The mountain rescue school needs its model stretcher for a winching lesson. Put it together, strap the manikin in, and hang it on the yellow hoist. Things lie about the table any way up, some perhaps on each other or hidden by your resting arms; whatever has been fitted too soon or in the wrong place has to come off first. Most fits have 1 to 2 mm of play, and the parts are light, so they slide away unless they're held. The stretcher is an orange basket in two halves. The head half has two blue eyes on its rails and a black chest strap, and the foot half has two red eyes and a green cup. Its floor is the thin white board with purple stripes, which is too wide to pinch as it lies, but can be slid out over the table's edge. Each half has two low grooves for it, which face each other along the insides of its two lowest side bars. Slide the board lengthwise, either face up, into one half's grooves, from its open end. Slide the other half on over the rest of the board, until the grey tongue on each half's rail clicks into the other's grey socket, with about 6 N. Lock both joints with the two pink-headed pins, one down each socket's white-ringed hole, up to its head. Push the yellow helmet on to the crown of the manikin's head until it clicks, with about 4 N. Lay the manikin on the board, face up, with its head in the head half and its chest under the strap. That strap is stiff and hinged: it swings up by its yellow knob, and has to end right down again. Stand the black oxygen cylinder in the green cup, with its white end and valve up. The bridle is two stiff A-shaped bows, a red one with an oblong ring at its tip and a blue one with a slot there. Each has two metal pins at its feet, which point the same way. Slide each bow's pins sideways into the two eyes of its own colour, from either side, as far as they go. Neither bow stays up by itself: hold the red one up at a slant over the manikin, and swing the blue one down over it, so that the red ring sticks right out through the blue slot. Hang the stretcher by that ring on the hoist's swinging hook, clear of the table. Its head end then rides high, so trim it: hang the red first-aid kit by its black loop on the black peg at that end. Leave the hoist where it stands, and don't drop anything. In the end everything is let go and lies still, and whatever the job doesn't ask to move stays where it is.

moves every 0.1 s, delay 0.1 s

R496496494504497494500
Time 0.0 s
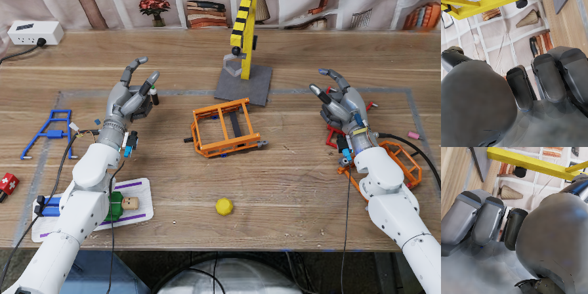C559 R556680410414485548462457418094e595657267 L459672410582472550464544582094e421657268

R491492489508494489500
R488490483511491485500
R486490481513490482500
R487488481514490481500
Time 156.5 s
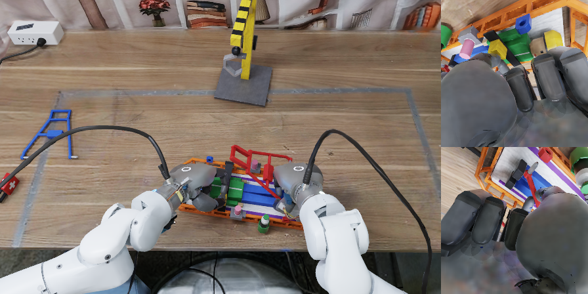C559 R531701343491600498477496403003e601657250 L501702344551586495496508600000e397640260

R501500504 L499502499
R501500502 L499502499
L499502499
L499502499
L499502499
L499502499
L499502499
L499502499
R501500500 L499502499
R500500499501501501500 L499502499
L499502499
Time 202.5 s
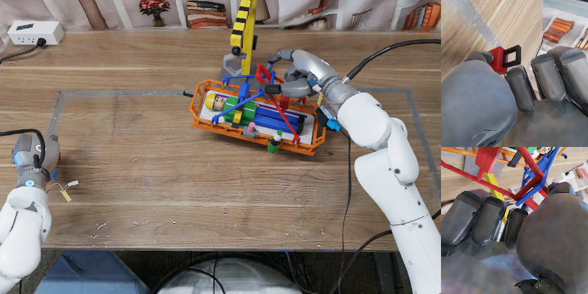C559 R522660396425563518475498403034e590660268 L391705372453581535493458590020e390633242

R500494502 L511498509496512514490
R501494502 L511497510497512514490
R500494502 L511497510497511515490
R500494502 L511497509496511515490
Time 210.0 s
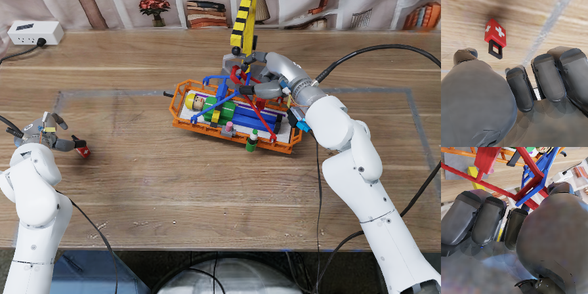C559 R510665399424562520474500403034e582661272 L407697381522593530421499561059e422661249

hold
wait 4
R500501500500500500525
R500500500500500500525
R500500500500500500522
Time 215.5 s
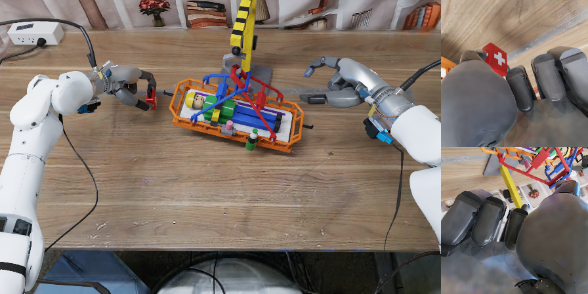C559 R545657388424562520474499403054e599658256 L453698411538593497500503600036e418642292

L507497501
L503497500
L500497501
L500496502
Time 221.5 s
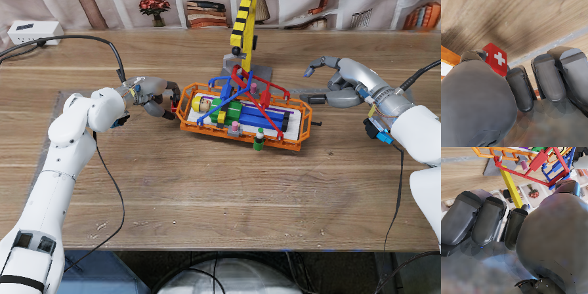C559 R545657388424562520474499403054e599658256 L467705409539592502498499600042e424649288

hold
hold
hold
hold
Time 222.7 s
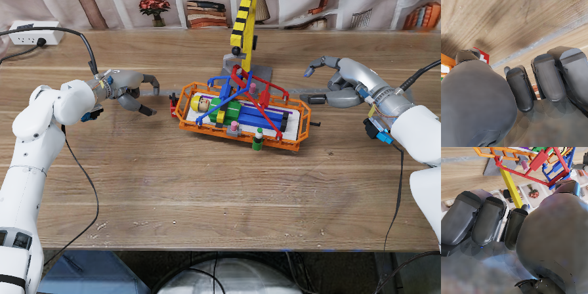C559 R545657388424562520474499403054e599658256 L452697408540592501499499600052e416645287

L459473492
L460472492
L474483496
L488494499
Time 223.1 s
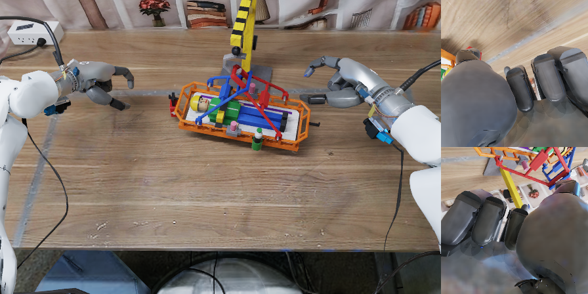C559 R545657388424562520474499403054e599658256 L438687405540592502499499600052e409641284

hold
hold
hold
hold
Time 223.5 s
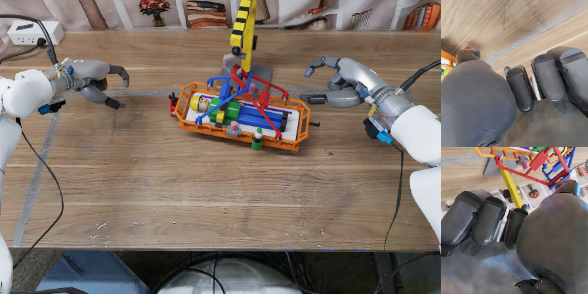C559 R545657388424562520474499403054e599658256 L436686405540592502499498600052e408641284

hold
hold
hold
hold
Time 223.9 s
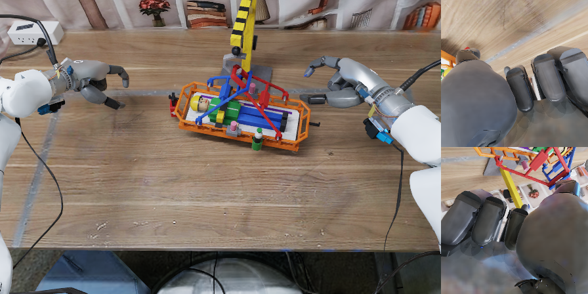C559 R545657388424562520474499403054e599658256 L436686405539592502499499600052e408641284

hold
hold
hold
hold
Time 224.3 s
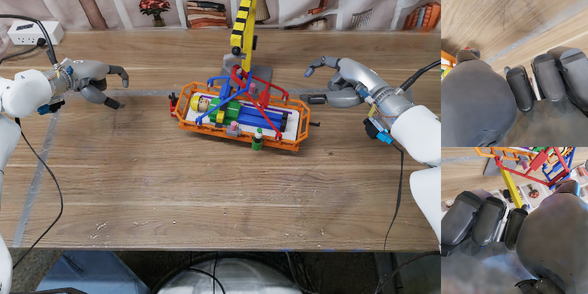C559 R545657388424562520474499403054e599658256 L436686405539592502498498600052e408641284

done
